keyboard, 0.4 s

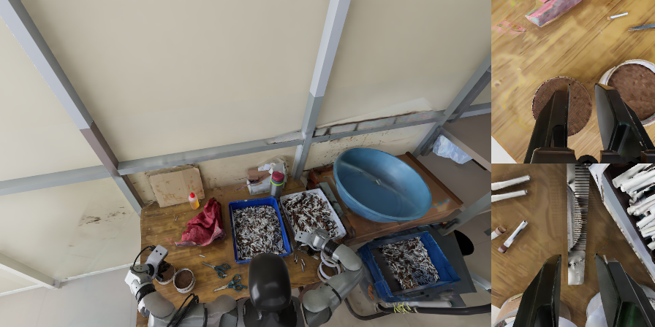R 301 1049 407, -3 100 3, 51 -1 86, 24. L -324 965 321, 30 82 48, 85 0 -52, 19. Camera 1079, 0 74 68, 100 0 0

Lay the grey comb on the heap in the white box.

R> d1 f7 w1
